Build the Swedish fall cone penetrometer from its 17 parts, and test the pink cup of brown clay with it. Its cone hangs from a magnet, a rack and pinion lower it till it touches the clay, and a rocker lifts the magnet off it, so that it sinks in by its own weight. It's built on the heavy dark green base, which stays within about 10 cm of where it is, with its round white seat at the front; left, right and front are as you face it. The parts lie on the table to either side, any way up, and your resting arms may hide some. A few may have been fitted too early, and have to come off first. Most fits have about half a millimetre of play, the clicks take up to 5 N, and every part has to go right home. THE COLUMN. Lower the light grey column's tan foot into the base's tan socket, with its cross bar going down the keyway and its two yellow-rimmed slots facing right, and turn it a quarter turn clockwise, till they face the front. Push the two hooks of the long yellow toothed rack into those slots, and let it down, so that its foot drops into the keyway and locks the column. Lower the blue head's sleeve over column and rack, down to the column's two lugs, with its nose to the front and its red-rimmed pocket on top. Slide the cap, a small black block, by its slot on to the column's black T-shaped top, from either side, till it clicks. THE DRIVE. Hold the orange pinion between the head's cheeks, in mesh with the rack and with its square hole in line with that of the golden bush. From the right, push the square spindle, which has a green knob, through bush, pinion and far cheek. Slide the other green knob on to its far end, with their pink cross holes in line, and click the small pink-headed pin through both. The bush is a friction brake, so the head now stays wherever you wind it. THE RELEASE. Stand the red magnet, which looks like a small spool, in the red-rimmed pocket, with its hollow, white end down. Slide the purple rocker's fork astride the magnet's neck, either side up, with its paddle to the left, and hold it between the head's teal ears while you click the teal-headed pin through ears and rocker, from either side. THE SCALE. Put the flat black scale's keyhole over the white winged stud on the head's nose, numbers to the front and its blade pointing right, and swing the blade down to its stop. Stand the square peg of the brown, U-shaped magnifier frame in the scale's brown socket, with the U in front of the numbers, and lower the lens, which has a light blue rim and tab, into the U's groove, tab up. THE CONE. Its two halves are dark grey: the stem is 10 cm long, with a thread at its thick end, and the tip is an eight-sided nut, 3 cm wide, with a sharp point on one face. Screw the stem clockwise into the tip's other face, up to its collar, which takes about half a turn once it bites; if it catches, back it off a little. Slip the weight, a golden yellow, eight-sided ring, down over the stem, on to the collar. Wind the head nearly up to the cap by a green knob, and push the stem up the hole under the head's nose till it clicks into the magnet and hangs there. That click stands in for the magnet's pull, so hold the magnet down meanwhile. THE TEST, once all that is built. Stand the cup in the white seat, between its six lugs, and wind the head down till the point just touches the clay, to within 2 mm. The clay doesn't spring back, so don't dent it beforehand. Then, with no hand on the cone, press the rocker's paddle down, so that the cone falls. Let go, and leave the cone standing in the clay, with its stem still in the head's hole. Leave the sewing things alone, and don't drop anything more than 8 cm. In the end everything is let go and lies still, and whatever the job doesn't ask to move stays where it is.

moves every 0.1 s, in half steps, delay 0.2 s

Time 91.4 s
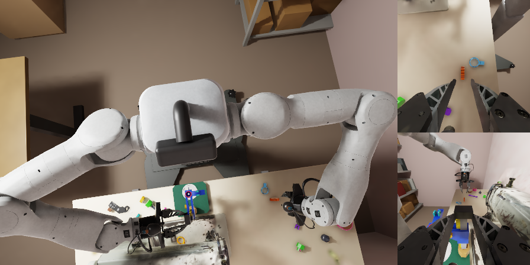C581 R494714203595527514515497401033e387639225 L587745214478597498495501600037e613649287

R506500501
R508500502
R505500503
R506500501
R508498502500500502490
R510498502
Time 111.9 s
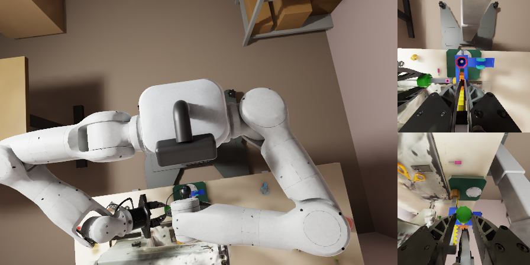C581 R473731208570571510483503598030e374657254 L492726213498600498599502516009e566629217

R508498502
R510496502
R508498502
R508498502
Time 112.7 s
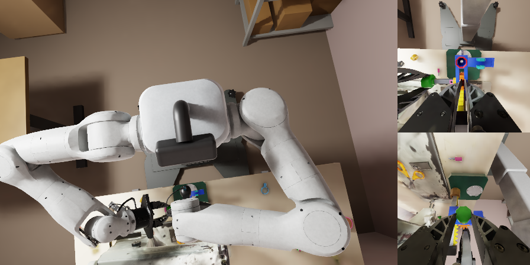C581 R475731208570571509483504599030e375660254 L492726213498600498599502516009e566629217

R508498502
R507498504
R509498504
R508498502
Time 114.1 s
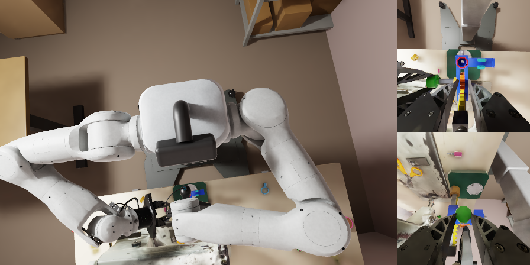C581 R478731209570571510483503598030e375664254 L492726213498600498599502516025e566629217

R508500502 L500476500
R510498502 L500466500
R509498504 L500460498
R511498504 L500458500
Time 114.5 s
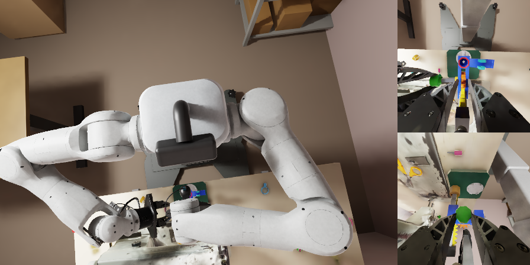C581 R478731209570571510483503598030e375665254 L492724213499600498599502516025e566628217

R511498504 L500464500
R509496504 L500472500
R509496504 L500486500
R509496504 L500496500
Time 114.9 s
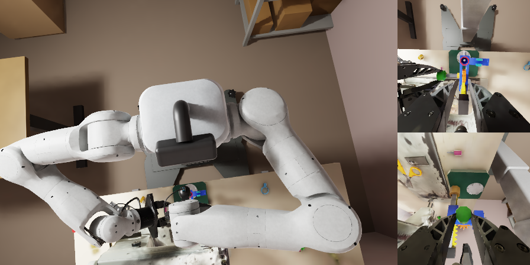C581 R479731209569571510483503599030e376666254 L492716213499600498599502516025e568624219

R509496504
R507496504
R507496504
R509496504
R509496504
R507496504
R507496504
R507496504
R507496504
R509496504
R509496504
R504498503500502500490
R502498502502504502490
hold
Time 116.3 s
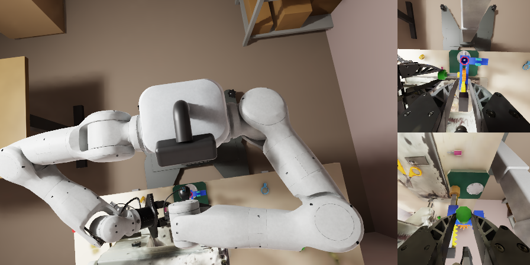C581 R479731209569572510483503599030e376666254 L492714213498600498599502516025e568623219

R504496503500504502490
R503496505500506502490
R505496505
R505498505500504502490
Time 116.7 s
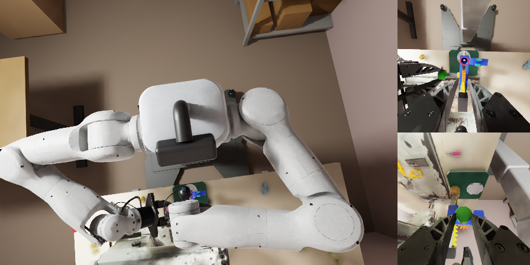C581 R479731209568573508487502599030e376665254 L492714213498600498599502516025e568623219

R508498502
R507498504
R506498501
hold
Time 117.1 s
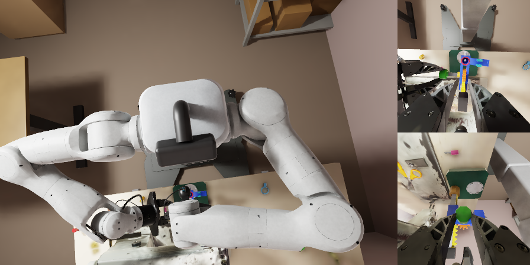C581 R480730210568573506489502599030e375664254 L492714213498600498599502516025e568623219

hold
hold
R502498502502502500490 L500482500500500500527
R504500503502504500490 L498464500500500500526
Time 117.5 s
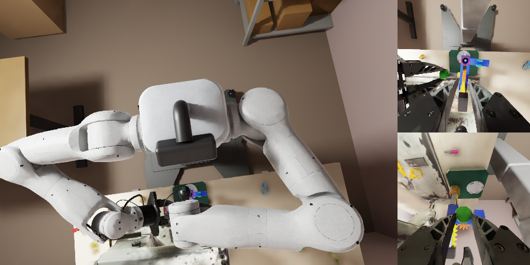C581 R480730210568573506489502599030e375665254 L492714213498600498599502516025e568623219

R505500503502504500490 L503440495501498504515
R507500504502504502490 L510428492503494507500
R510500502 L532454482511484515500
R512500501 L552484478518478520500e584516546
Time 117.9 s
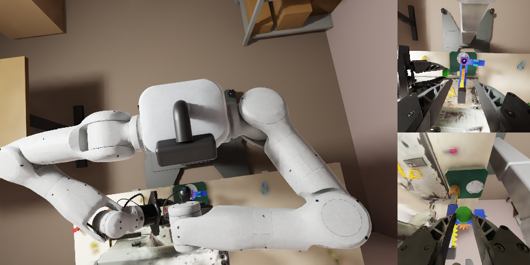C581 R481730210567574505491501600030e376665254 L493706214498600500599502516051e572621222

R512500501 L571514474526470524500e597538553
R512500502 L579528474530466525500
R512500502 L583536475533464525500
R512500501 L583538475533464525500
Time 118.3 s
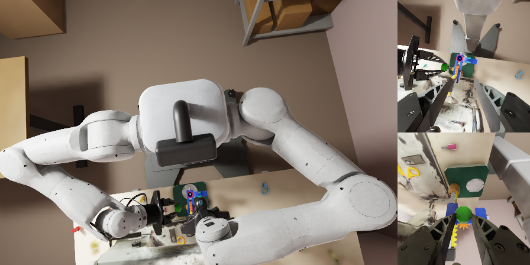C581 R483730210567574505492501600030e377669254 L504704210483598513594512532051e587625231

R512500501 L583538475530462525500
R512500502 L583538475527460526500
R510500502 L583538476525458526500
R508498502 L585540475525458526500
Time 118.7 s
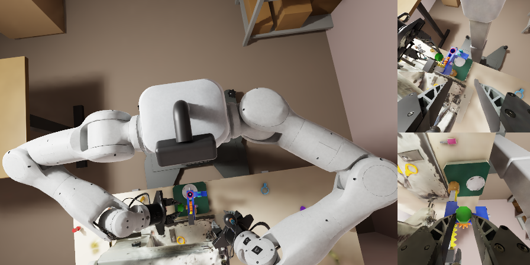C581 R486730210567574505492501600030e378672253 L520710206461588526581519556051e601636242

R506498501 L585540475525458526500
R506498501 L589542476526458524500
R504498501 L593544475524454523500
L598548472522448521500
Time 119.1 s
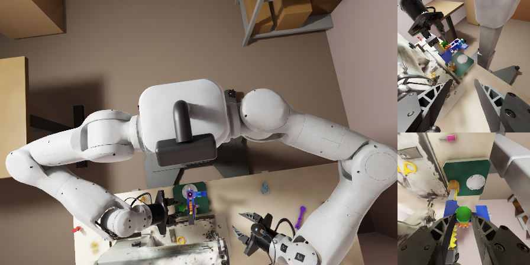C581 R487730211567574505492501600030e378674253 L536717201437573526557521579051e607644252

L602550472520444521500
L601548474520444523500
L603550475518444520500
L605554475517444516500e504540521
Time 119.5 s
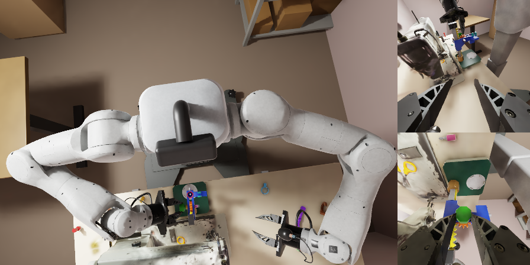C581 R487730211567574505492501600030e379674252 L554724194419558509522515596051e610650258

L605554475516442512500e504538528
L603552477512440509500
L603550477511440506500
L605550477509440506500
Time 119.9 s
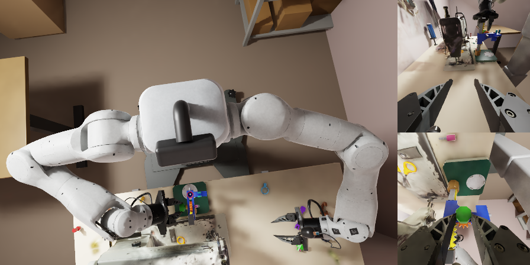C581 R487730211567574505492501600030e379674252 L574733188415548480480505598051e611657263

L605552479508440502500
L604554481507442495500
L600548480506444493500
L598548480504444491500
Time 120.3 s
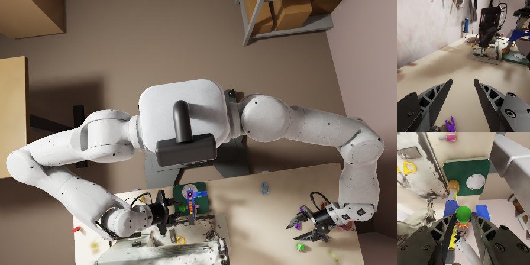C581 R487730211567574505492501600030e379674252 L593741182426546451445500583051e611660267

L572544478501454494500e500514518
L545540479501466496500e497520505
L518530483502484498500
L495520485502496500500
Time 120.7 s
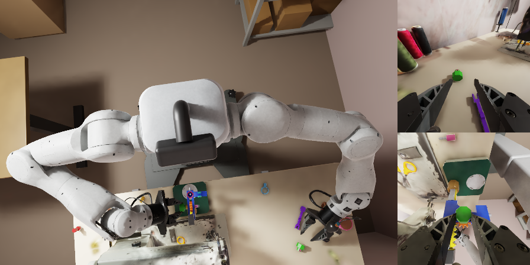C581 R487730211567574505492501600030e379674252 L612749176453550428417503556051e612661271

L495508487
L497504495
hold
hold
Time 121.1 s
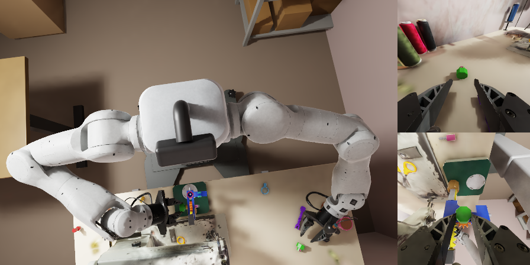C581 R487730211567574505492501600030e379674252 L614753173459551425413503549051e611663270

hold
L499502496498498500500
L495504493496498501500
L485512483495498503500
L483520476493498503500
L481522472
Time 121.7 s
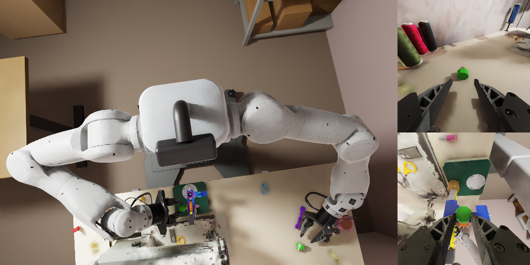C581 R487730211567574505492501600030e379674252 L614754172460550423412504548051e611664269

L483524474498498502500
L487516475
L487514483
L494508489
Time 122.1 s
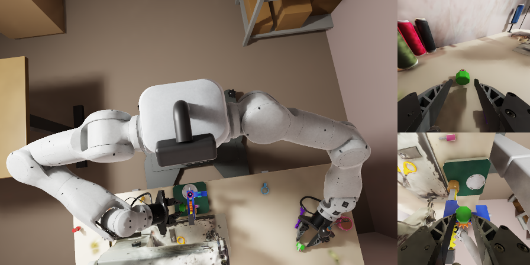C581 R487730211567574505492501600030e379674252 L611758167460547421412504546051e609668265

L495504493
L499502496
hold
L500500500500500500460
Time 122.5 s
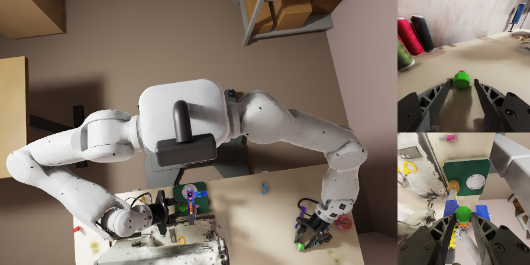C581 R487730211567574505492501600030e379674252 L609759165460546421412504546051e608670263

L500500500500502500460
L498500500500502500462
L500500498500500500471
L498500500500500500471
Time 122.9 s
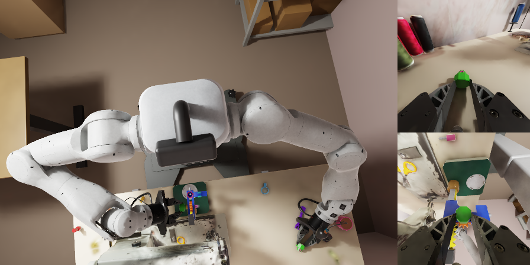C581 R487730211567574505492501600030e379674252 L609759165460546421412504547029e607670263

L498500500500500500471
hold
hold
hold
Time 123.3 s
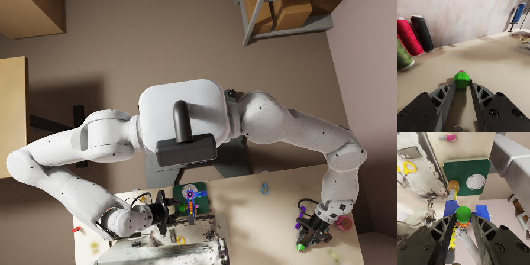C581 R487730211567574505492501600030e379674252 L609759165460546421412504547029e608670263

hold
L500492500
L500484500
L498468502
L495456505500502500490
L470452516500510498490
L448454526503516496490
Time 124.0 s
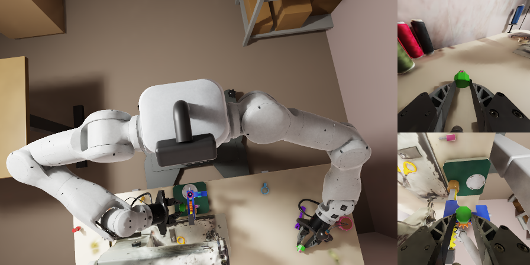C581 R487730211567574505492501600030e379674252 L608755165460547421412504547029e609667265

L420462538502524498490
L409466546502528498490
L399474552504530499490
L399472550502530498490
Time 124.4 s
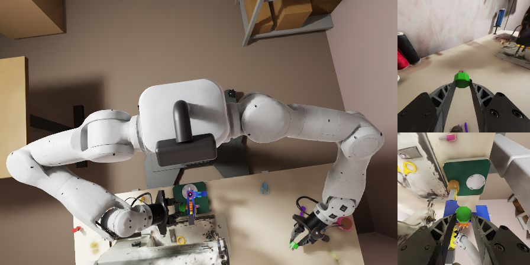C581 R487730211567574505492501600030e379674252 L598748170452549427418505557029e612660271

L399474550502530498490
L397474552502530500490
L397472552502530500490
L398472550502530500490
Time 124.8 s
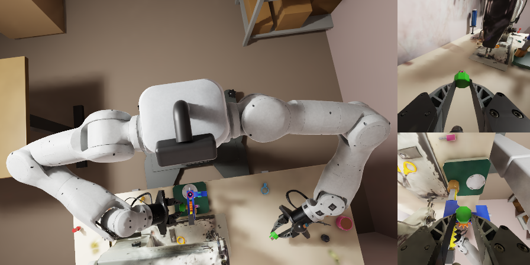C581 R487730211567574505492501600030e379674252 L574743182437552443435504576029e613655278

L398470548500530502490
L398472548499530504490e500506508
L398474550499532504490e499510504
L396480558501532504490
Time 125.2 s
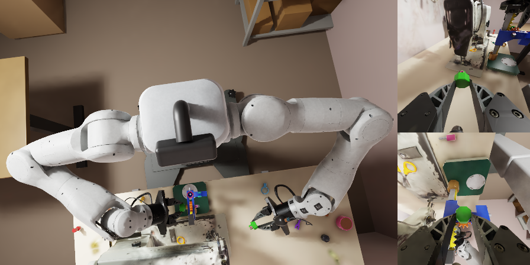C581 R487730211567574505492501600030e379674252 L553738192426552459453503588029e613654280

L392482559501532504490
L391476553501530504490
L394474549501530506490
L396474546498530508490
